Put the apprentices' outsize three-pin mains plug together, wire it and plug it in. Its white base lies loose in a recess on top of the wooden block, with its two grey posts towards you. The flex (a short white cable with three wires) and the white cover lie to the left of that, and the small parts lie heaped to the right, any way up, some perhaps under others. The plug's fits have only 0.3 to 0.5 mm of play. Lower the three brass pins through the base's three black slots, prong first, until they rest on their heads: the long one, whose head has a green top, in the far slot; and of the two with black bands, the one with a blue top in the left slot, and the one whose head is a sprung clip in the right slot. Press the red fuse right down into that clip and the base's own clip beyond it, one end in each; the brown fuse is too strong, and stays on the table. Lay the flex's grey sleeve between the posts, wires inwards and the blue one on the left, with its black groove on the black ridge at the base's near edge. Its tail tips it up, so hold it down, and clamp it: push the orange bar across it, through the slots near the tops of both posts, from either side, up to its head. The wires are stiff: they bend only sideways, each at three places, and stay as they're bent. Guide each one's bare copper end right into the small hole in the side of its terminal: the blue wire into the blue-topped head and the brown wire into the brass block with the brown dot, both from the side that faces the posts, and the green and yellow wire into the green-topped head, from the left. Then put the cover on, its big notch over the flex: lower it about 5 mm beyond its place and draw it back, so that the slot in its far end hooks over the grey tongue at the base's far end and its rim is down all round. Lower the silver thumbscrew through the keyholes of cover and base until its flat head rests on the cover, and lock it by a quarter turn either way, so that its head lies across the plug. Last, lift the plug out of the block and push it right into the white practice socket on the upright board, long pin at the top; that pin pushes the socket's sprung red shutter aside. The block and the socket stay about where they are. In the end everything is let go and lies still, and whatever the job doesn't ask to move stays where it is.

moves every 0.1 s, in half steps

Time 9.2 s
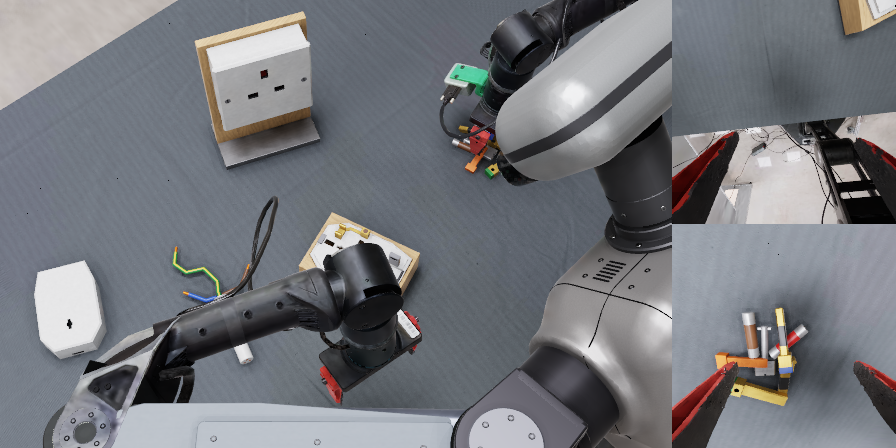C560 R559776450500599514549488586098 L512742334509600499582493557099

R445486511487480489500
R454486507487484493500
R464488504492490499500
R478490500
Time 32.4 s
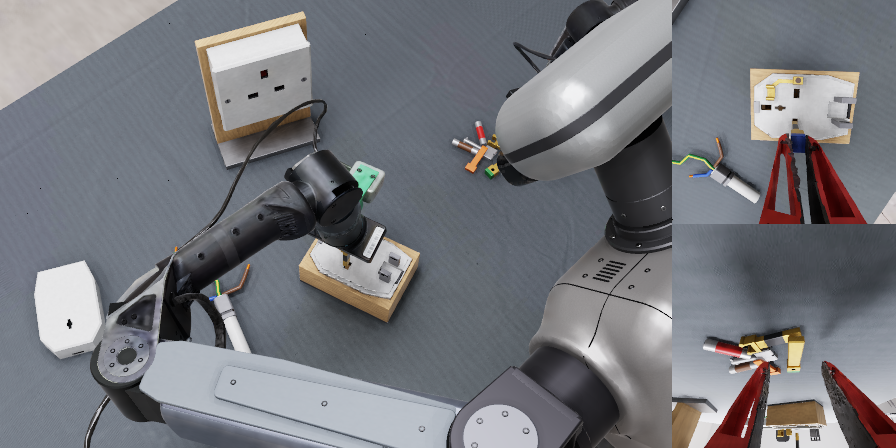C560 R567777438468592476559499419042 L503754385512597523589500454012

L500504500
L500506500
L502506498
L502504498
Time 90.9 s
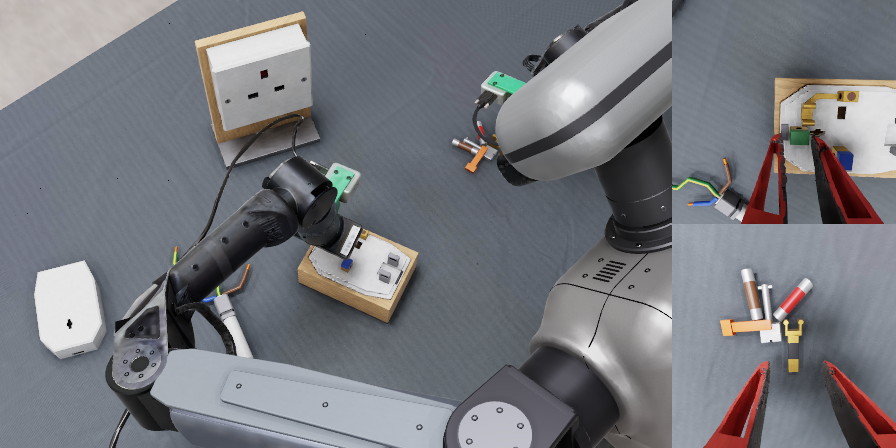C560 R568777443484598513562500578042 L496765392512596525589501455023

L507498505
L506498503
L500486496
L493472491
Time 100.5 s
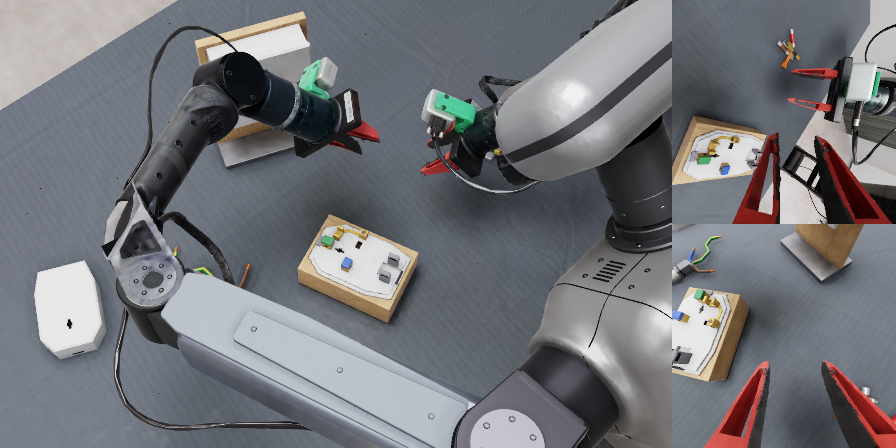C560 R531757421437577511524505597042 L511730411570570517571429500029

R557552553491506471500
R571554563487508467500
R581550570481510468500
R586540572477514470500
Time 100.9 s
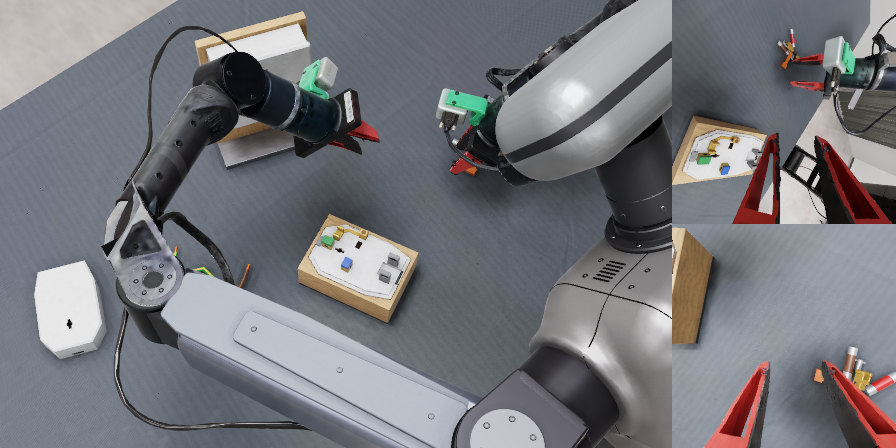C560 R545767429455590502527512596042 L511730411570570517571429500029

R586528572475518472500
R579516565474520478500
R568504558475522486500
R555498551479522492500
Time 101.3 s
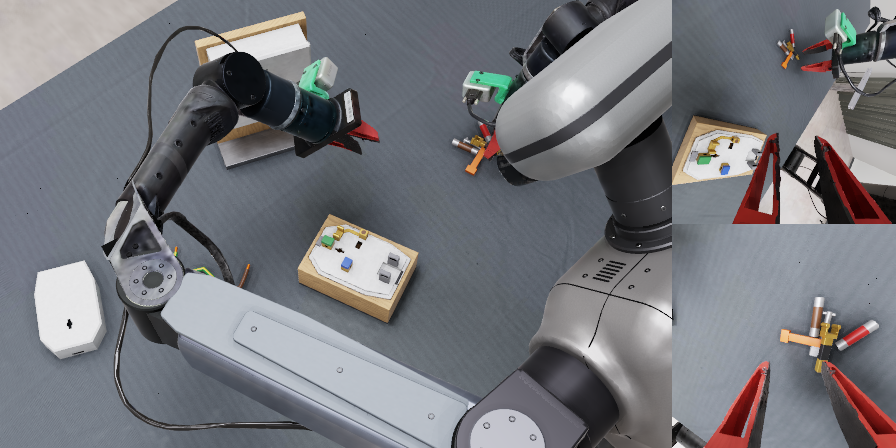C560 R559771437468594488539525589042 L511730411570570517571429500029

R540496542485518495500
R525494530490512499500
R512496519496506500500
R503498514
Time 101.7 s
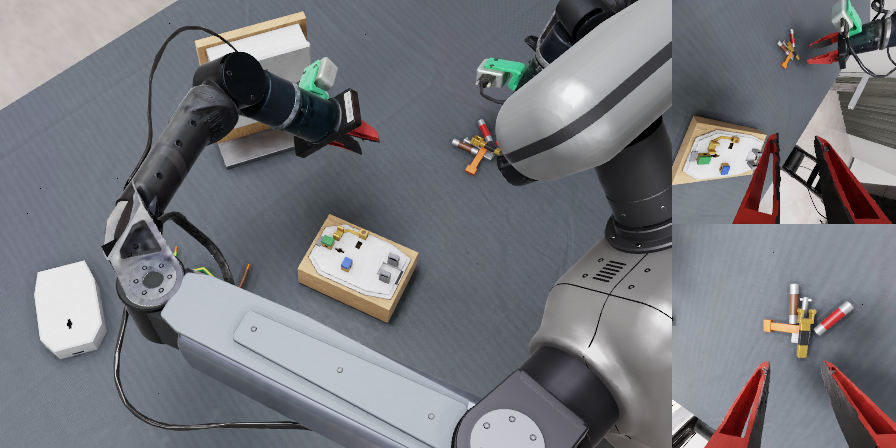C560 R563770441468594484545529585042 L511730411570570517571429500029

R501498508
R499498508
R501498508
R501498508
R501498506
hold
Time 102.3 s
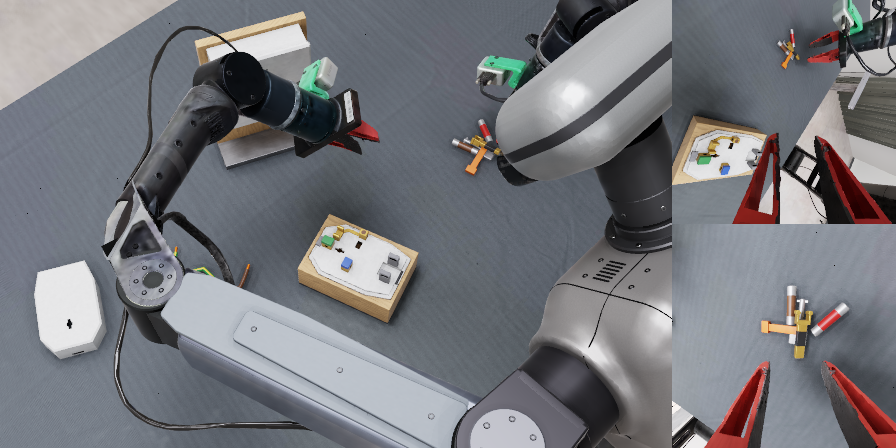C560 R563770442468594485545529584042 L511730411570570517571429500029

hold
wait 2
R500502500500502500478
R500504498500502500478
R500506498500502500487
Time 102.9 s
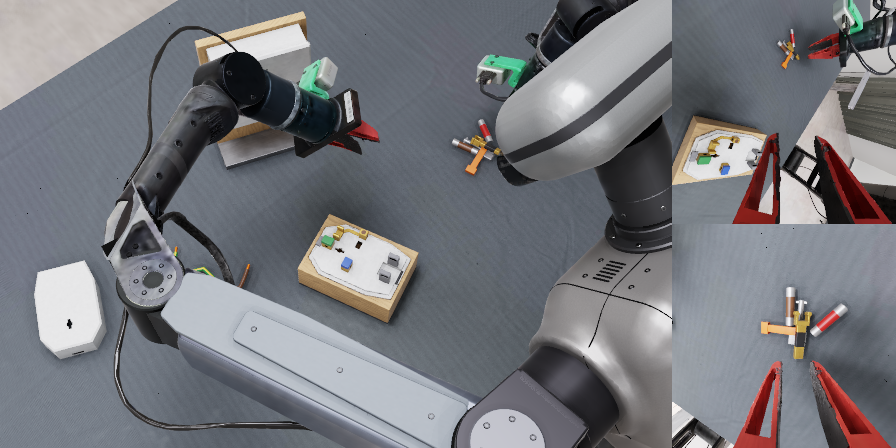C560 R563770442468593485546529584021 L511730411570570517571429500029

R500506498
R500508496
R500510496
R500510496500502498500
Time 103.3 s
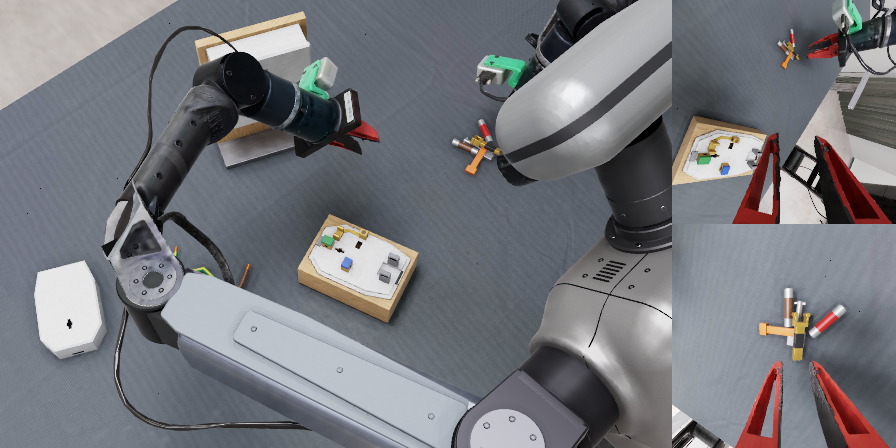C560 R563771442467593486546529584021 L511730411570570517571429500029

R502510496
R499508494
R499508494500502500500
R500510496
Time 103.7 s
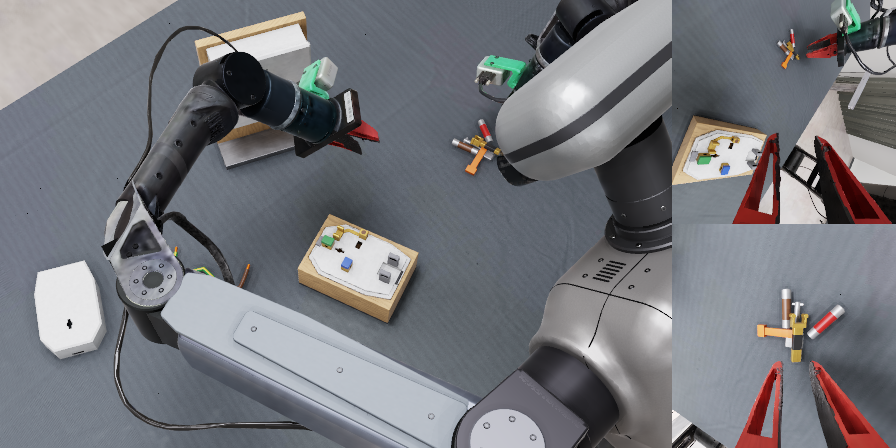C560 R563771442467594486547529583021 L511730411570570517571429500029

R501510494
R501510494498502500500
R501510494
R502510496
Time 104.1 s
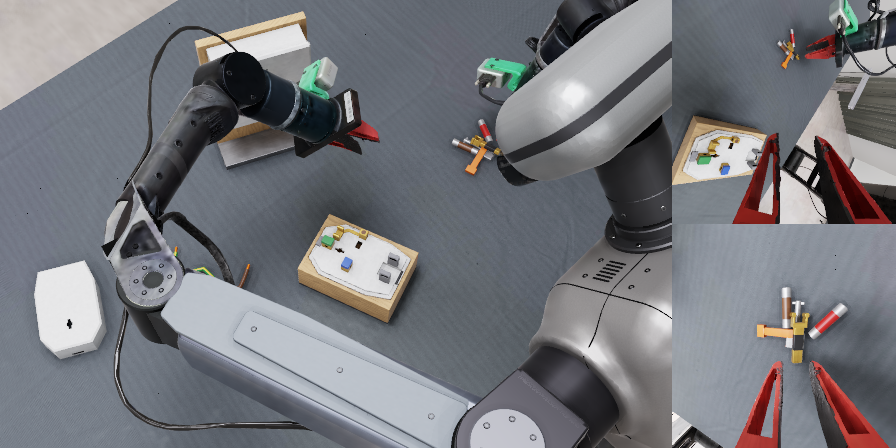C560 R563772442467593486548529583021 L511730411570570517571429500029

R502510496500502498500
R500510496
R501510494500502498500
R501510494
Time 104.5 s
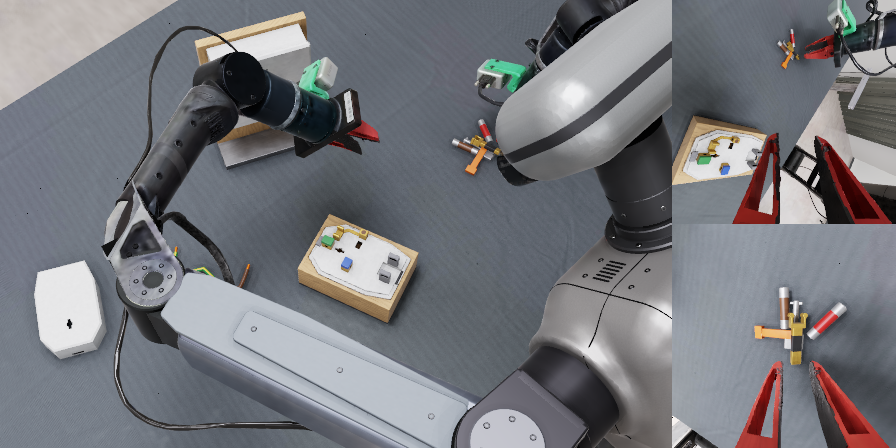C560 R563773442467593487549529582021 L511730411570570517571429500029

R501510494
R499510494500502498500
R499510494
R499510494
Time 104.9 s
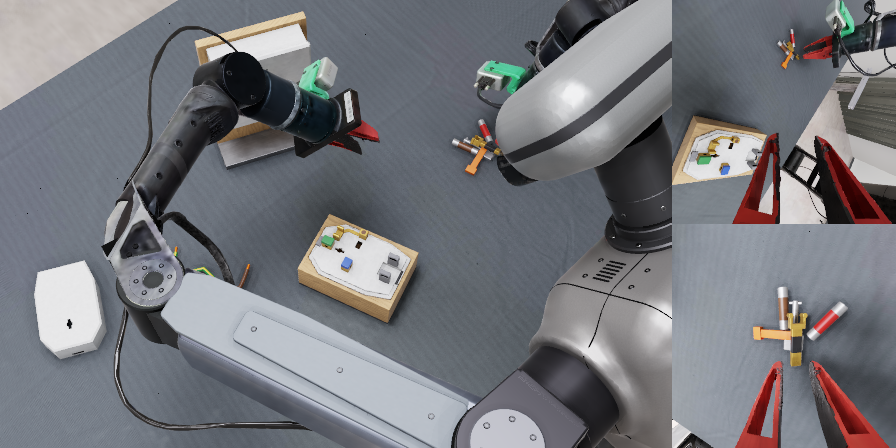C560 R563774442467594487550529581021 L511730411570570517571429500029

R502510496500502500500
R502510496
R503510494
R501510494500502498500
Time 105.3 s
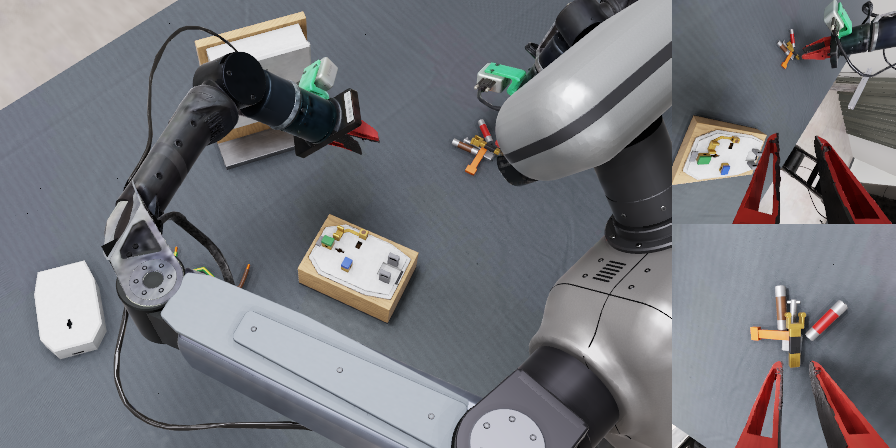C560 R563775442467594488551528581021 L511730411570570517571429500029

R501510494
R501510494500502498500
R501510492
R499510494
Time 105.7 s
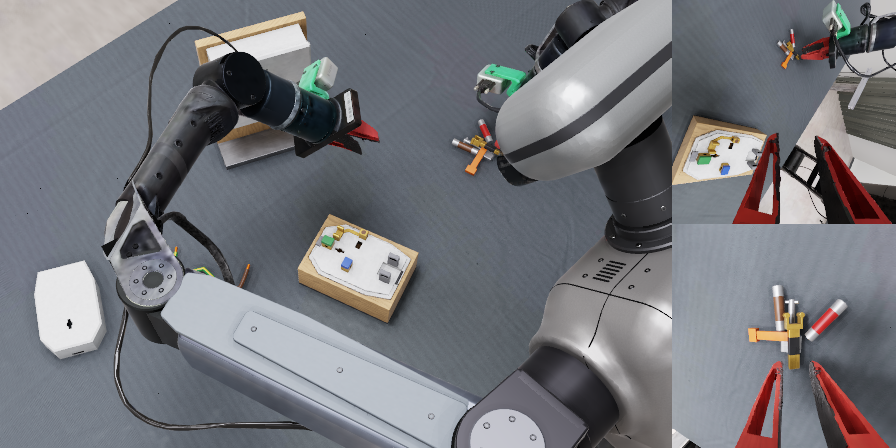C560 R563776442467594489553528580021 L511730411570570517571429500029

R499510494
R499510494
R499510494
R499510494500502500500
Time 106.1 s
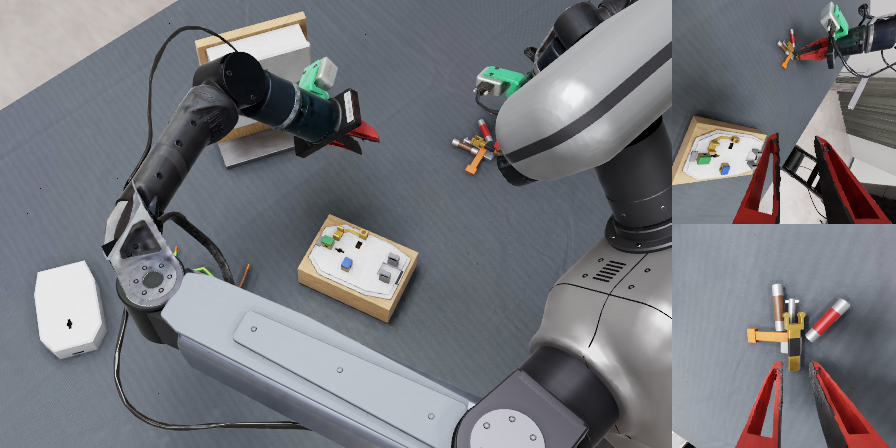C560 R563777442467594489553528580021 L511730411570570517571429500029

R499510494
R499510492
R499508492
R497508492
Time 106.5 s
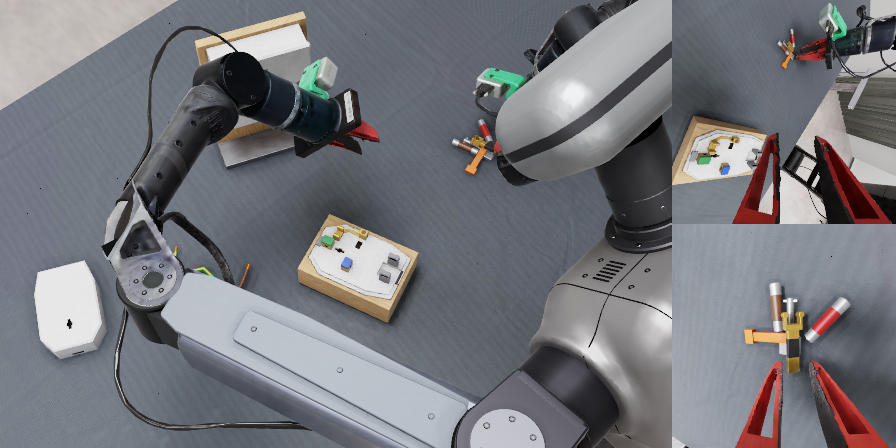C560 R563778442467594489553528580021 L511730411570570517571429500029

R497510494
R497510494
R497508494
R497508494
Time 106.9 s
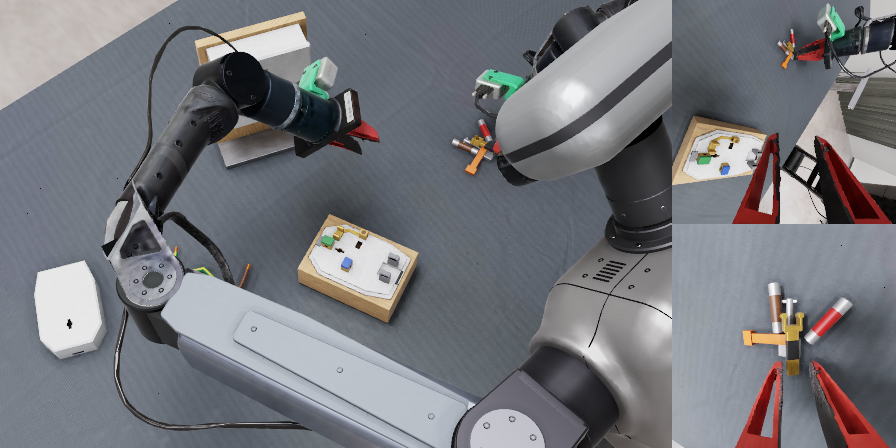C560 R563779442467594489553528580021 L511730411570570517571429500029

R497508494
R497510494
R497510494
R497510492
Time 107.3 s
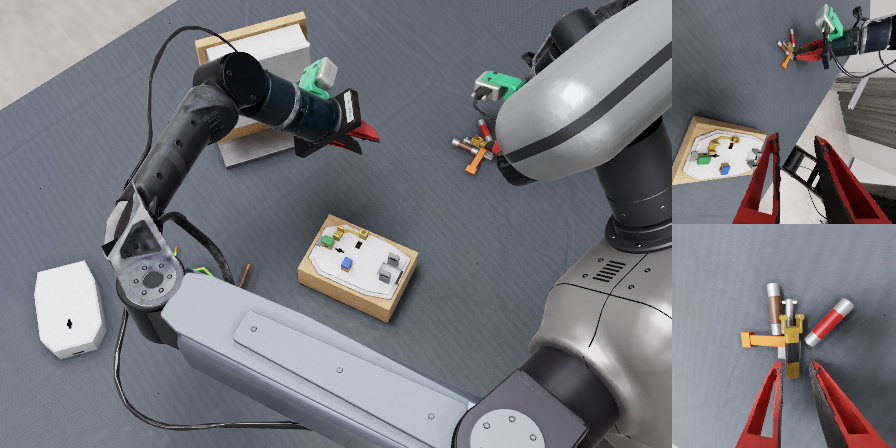C560 R563780442467594490553528580021 L511730411570570517571429500029

R497508492
R497506494
R499504494
R499504494
R499502494
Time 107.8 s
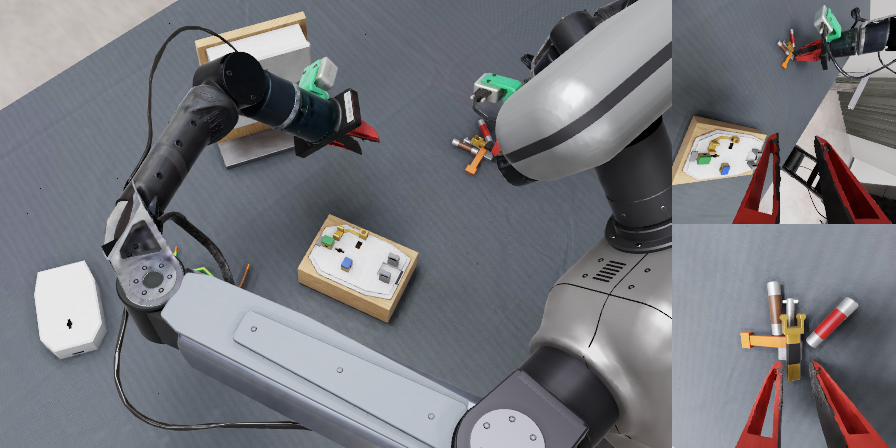C560 R563781441467594489554528580021 L511730411570570517571429500029

R500502496
hold
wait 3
R500500500500500500480
R498500500500500500480
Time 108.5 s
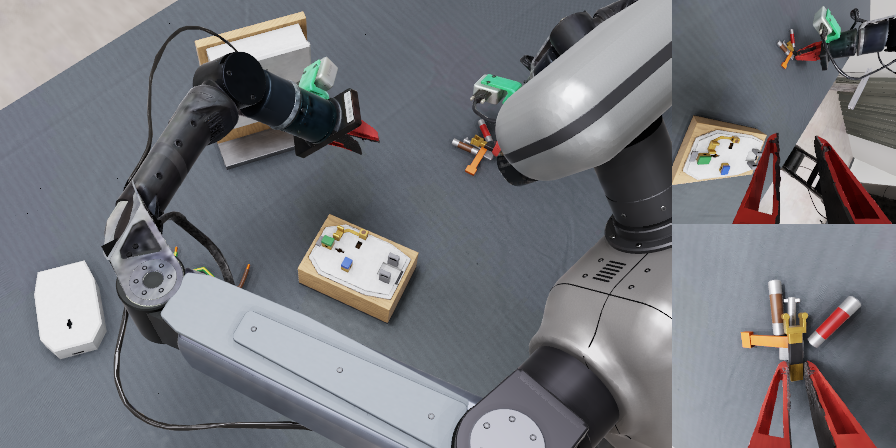C560 R562781441467594489554528580012 L511730411570570517571429500029

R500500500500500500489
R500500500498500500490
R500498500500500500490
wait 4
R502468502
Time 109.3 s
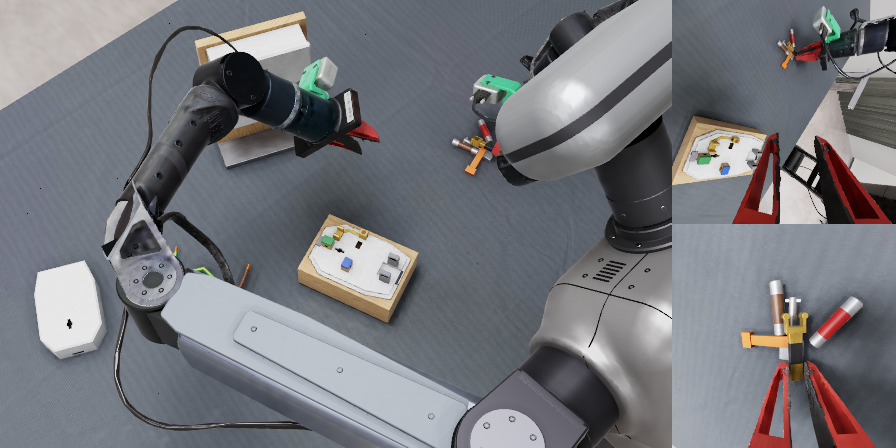C560 R562780441468594489553528580012 L511730411570570517571429500029

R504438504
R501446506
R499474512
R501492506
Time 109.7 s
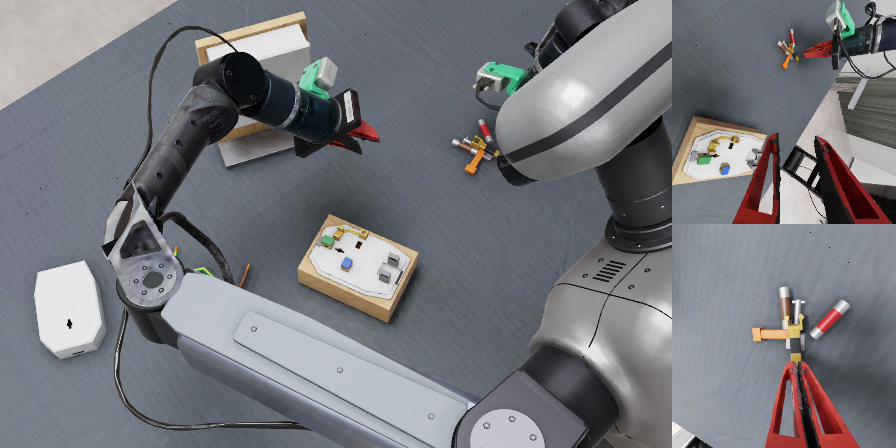C560 R563774441467594489553528580000 L511730411570570517571429500029

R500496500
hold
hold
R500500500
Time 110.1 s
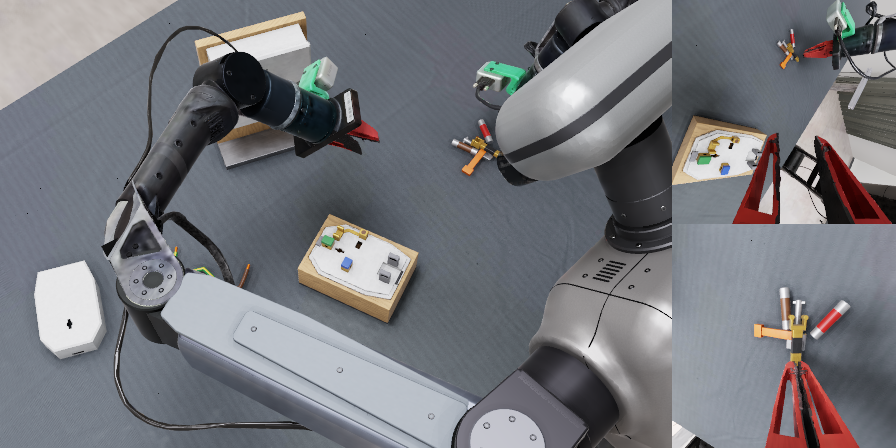C560 R562773441467594489553528580000 L511730411570570517571429500029

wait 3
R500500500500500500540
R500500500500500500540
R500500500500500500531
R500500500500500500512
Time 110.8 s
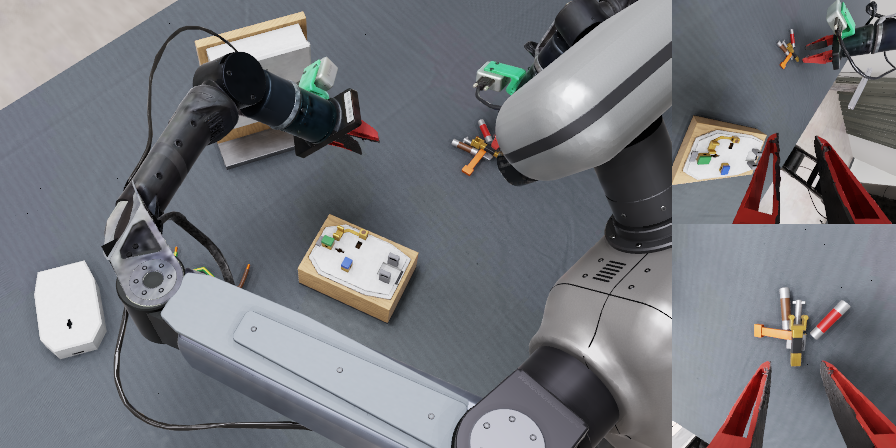C560 R562773441467594489553528580041 L511730411570570517571429500029

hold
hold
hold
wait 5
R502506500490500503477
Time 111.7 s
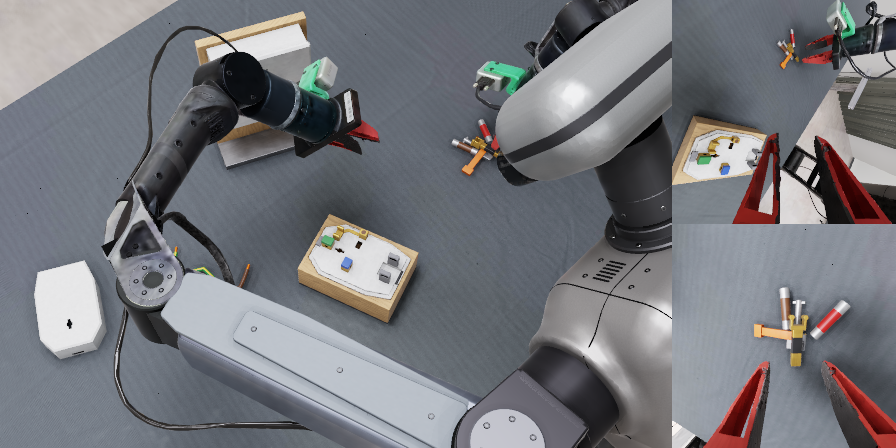C560 R562773441467593487553529580037 L511730411570570517571429500029

R504512500482502506477
R507518507482506506487
R511516505490504501500
R508514501490502501500
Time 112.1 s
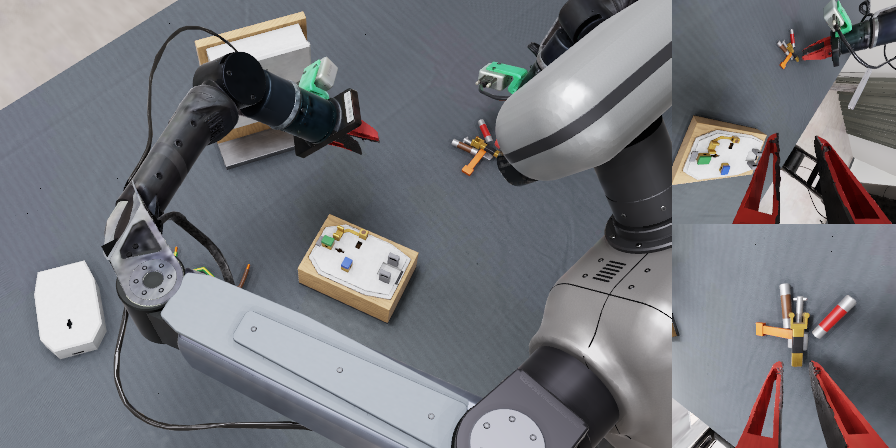C560 R563775441464591479553539576020 L511730411570570517571429500029

R504514500486502503500
R506516501484504504500
R506516503488504503500
R504514502494502501500
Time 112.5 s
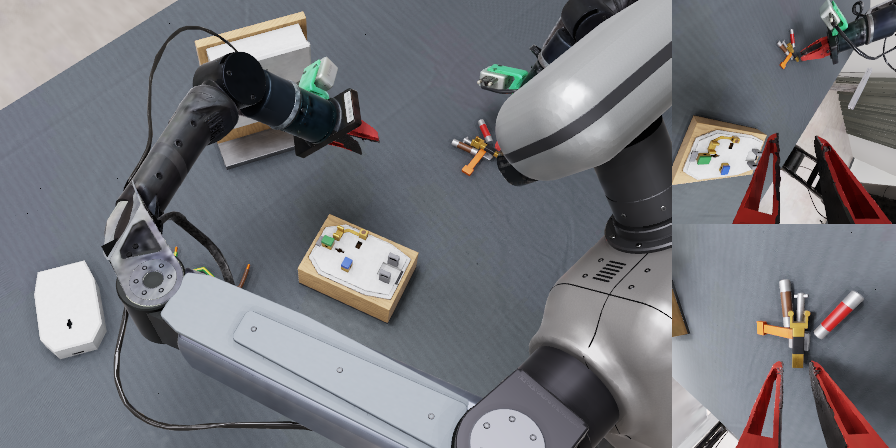C560 R563777440461588472552546572020 L511730411570570517571429500029

R502512498
R498510496498500500500
R498510496
R496510496
